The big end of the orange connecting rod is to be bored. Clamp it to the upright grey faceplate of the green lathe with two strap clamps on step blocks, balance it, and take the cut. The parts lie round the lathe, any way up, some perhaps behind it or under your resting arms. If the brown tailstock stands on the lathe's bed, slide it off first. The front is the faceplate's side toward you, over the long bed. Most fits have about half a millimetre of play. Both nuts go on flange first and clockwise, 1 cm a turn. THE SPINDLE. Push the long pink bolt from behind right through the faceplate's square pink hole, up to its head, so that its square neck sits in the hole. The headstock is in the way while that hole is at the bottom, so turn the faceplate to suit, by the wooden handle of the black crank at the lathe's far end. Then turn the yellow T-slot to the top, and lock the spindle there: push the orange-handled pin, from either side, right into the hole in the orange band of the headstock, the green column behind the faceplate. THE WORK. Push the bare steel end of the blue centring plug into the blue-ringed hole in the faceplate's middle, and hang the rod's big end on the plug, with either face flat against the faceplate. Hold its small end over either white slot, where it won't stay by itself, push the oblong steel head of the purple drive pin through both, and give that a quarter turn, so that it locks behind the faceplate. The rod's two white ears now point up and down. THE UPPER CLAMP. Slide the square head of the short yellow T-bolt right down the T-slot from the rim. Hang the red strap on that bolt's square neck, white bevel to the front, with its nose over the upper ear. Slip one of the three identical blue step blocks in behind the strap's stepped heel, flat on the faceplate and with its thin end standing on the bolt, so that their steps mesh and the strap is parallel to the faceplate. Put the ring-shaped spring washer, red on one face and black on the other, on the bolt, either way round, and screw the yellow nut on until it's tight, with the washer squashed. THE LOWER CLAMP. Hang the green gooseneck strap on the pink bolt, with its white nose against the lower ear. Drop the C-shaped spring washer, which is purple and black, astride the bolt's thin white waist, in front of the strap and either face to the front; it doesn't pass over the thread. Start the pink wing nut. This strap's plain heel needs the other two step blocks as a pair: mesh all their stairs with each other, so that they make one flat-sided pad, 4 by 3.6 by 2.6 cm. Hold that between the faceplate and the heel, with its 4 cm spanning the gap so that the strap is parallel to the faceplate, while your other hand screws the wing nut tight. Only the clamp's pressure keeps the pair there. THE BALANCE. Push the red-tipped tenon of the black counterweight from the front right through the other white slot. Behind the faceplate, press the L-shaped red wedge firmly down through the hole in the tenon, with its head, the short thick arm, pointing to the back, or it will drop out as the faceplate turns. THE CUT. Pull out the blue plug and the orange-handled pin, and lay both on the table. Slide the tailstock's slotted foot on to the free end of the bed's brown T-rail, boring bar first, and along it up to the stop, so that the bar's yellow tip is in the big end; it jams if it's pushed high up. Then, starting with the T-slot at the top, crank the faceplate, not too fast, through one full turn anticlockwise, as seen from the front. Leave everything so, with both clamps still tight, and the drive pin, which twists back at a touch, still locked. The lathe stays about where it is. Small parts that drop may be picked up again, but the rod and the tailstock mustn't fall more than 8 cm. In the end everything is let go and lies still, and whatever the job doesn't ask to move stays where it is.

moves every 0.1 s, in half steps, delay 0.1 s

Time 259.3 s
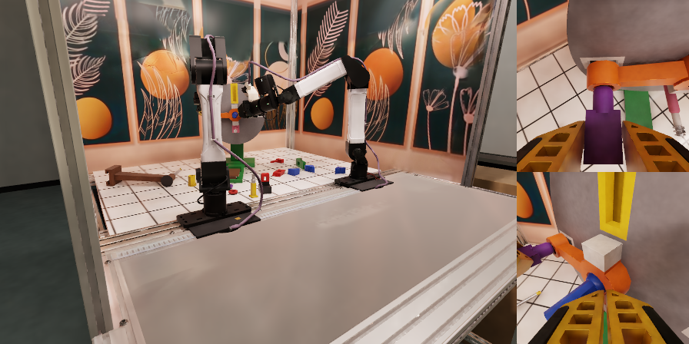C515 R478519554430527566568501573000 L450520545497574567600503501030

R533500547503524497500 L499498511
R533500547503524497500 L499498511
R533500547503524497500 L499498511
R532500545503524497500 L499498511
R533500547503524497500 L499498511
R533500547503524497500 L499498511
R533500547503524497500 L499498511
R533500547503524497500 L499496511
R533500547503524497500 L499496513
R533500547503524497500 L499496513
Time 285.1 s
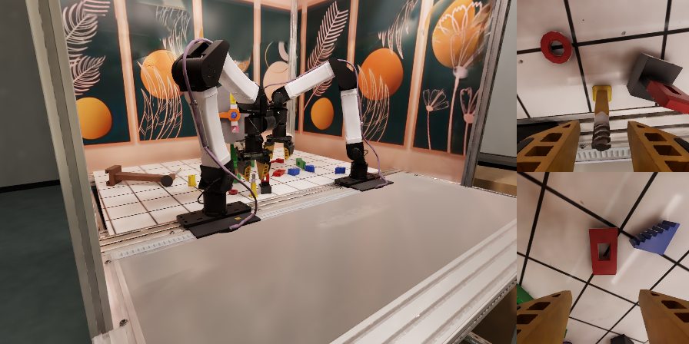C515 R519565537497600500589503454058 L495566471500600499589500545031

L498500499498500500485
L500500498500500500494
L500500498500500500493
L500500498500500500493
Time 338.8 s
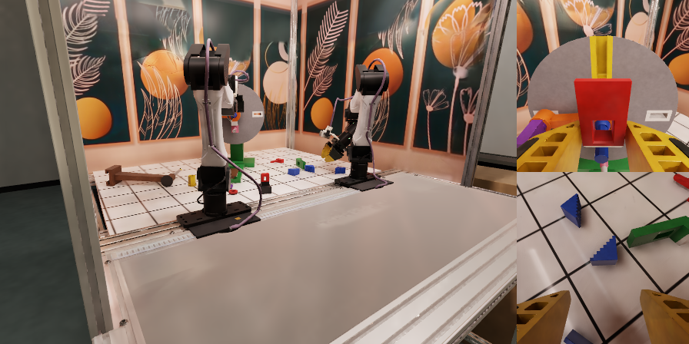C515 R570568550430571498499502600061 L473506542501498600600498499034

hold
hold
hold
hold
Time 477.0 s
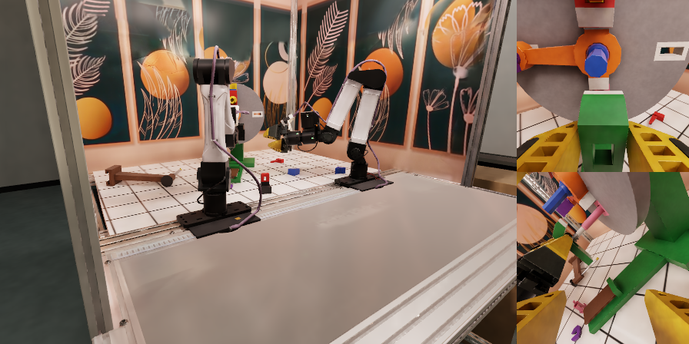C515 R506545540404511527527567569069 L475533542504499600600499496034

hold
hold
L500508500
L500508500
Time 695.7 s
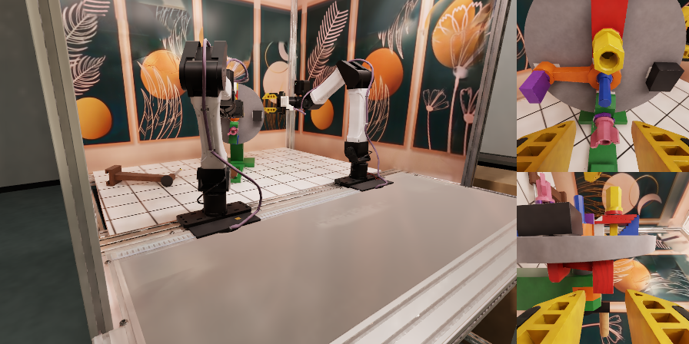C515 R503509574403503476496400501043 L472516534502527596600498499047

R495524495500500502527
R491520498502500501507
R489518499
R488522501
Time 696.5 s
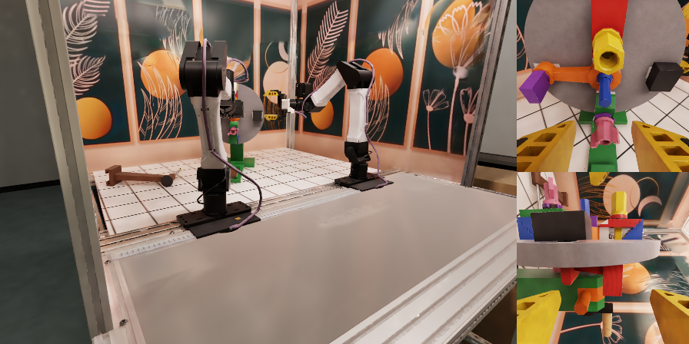C515 R504512573403503476497400500079 L472516534502527596600498499047

R484528502
R484524502
R484524502
R484524502
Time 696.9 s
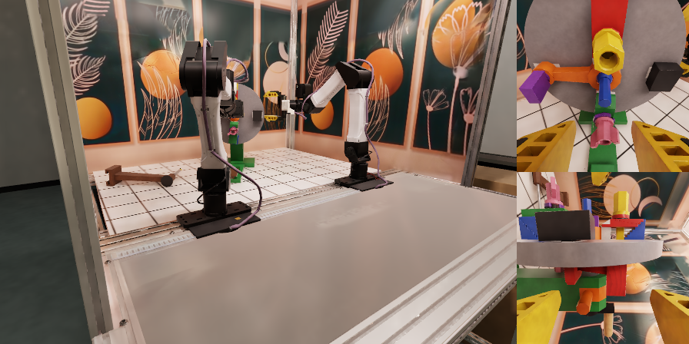C515 R504512573403502476498400499079 L472516534502527596600498499047

R484524502
R488520503
R493512504
R497502505
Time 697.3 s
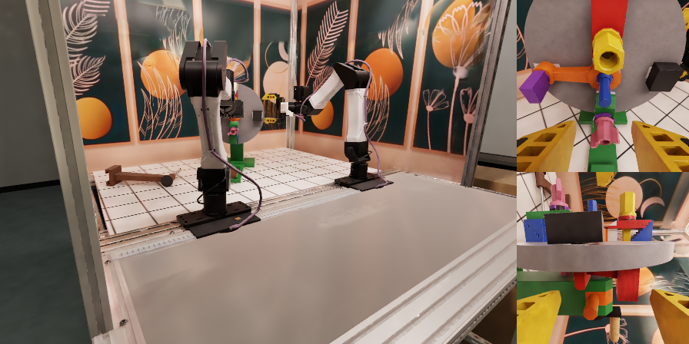C515 R502515572403503475497400501079 L472516534502527596600498499047

R497500505
R499500502
hold
hold
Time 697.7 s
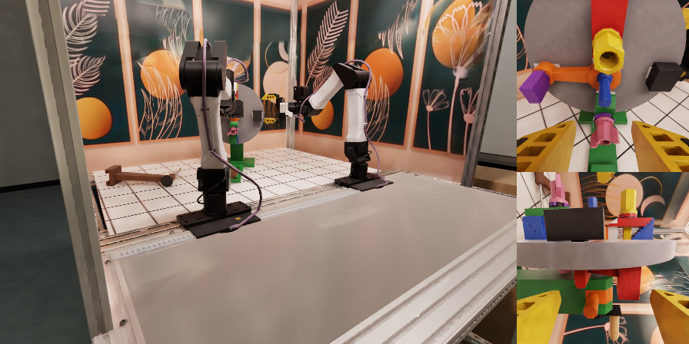C515 R502515573403503476497400500079 L472516534502527596600498499047

hold
hold
R496498499500502498512
R491496498499502496512
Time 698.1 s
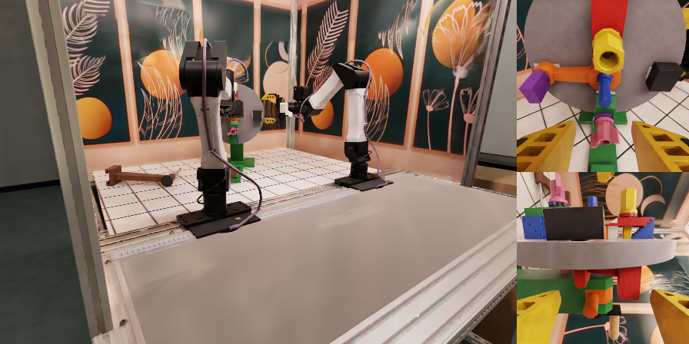C515 R502515573403503477497400500081 L472516534502527596600498499047

R487496497499502496507
R485496498
R484492500
R486490502
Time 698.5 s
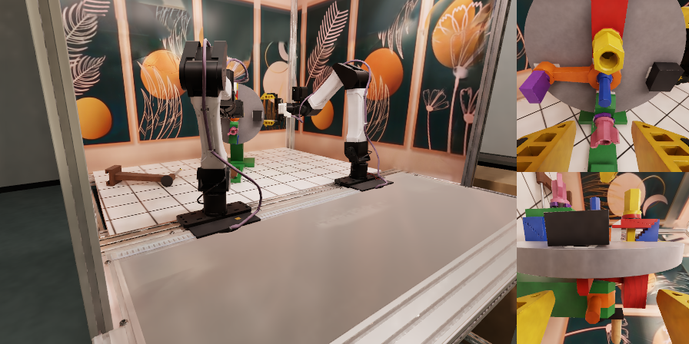C515 R500516572403504477496400500090 L472516534502527596600498499047

R484488502
R483488504
R481486505
R485486506
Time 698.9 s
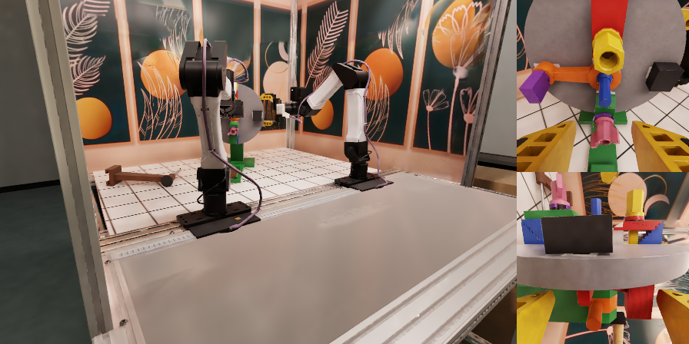C515 R498517571403504477496400500090 L472516534502527596600498499047

R492484508
R496484507
R496484507
R496484507
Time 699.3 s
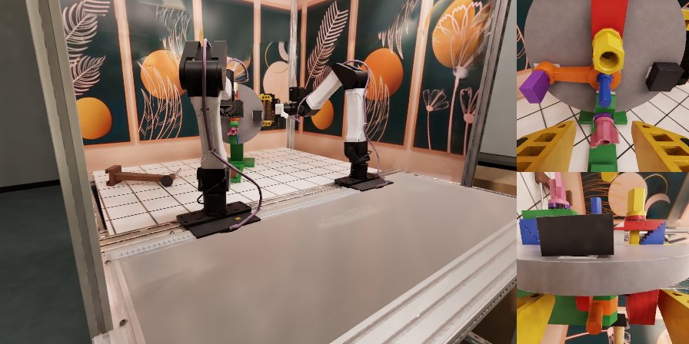C515 R497517571403504477495400500090 L472516534502527596600498499047

R496484507
R497488505
R499494502
hold
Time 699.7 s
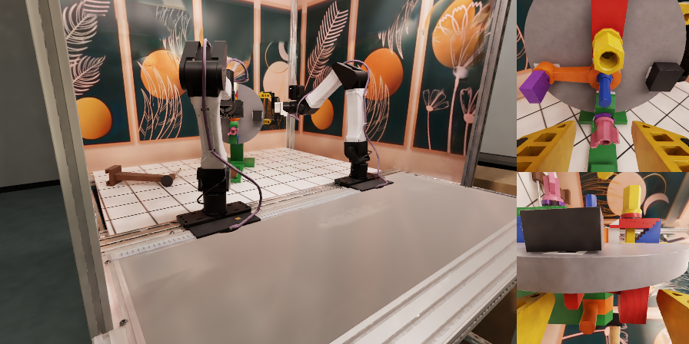C515 R497515571403504477496400500090 L472516534502527596600498499047

hold
hold
hold
R500500502500500502475
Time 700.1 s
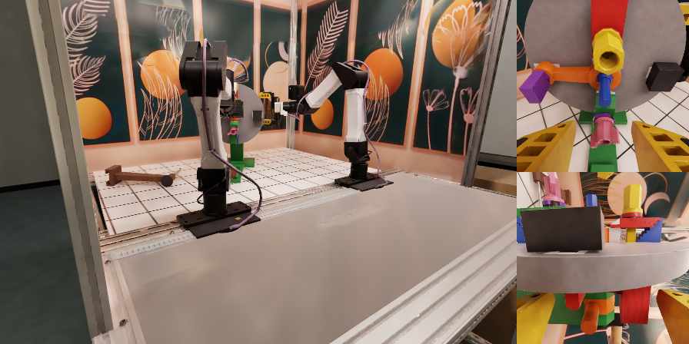C515 R497515571403505477495400501090 L472516534502527596600498499047

R499500502500500502475
R500504502500500502470
R500506502500500502483
R500508500500500502478
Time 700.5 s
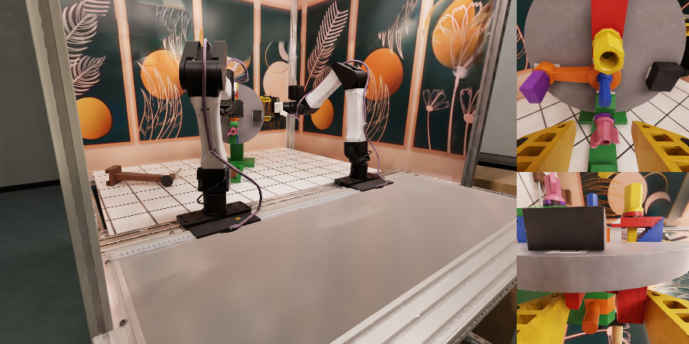C515 R496516572403505478495400501055 L472516534502527596600498499047

R502508500500500502486
R502506500501500504480
R502506500500500502481
R502506500499500502482
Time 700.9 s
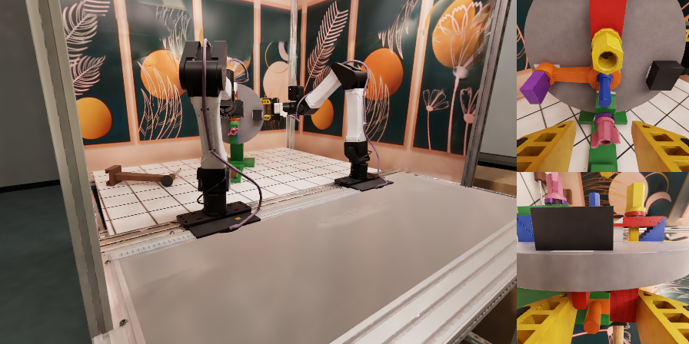C515 R496516572403505478495400500046 L472516534502527596600498499047

R502506500499500502482
R502504500
R502504500
R502504500
R502504500
R502504500
R502504500
R502504500
R502504500
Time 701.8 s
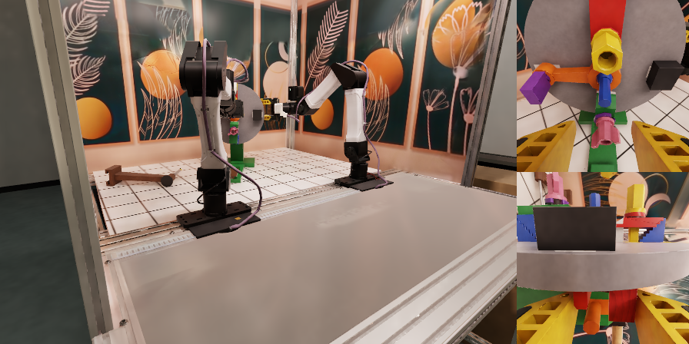C515 R496516572403505477495400499045 L472516534502527596600498499047

R502504500
R502504500496502501514
R502504500496502501508
R502506500496502501506
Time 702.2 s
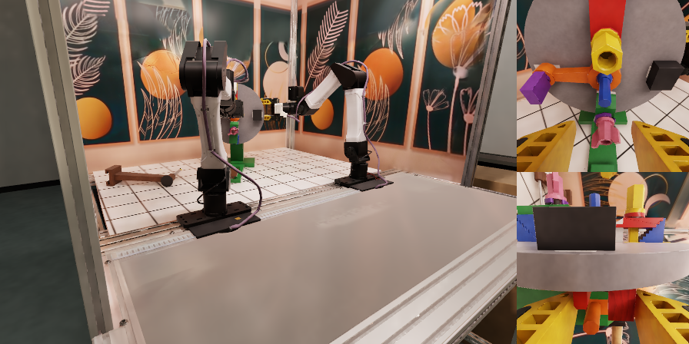C515 R496516572403504477496400499050 L472516534502527596600498499047

R503508497
R503510497
R501508498
hold
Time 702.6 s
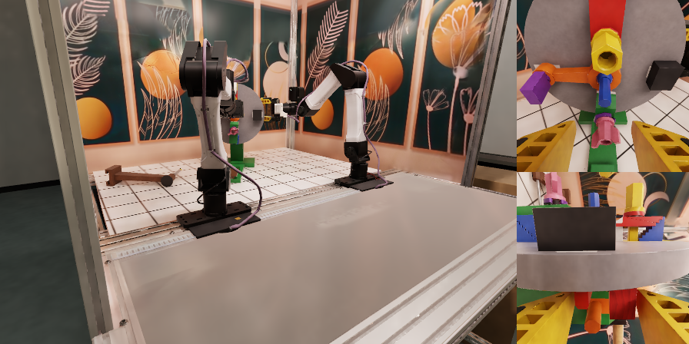C515 R497517572403504478496400501052 L472516534502527596600498499047

R500502500502498500473
R500502500500498500473
R500502500500498498484
R500502500500500498484
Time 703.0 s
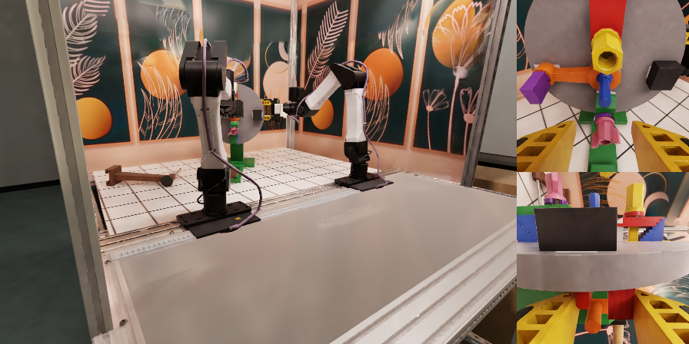C515 R497517572403503478496400500042 L472516534502527596600498499047

R500502500500500498484
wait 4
R500502500500500498514
R500502500500500498506
hold
R500494500
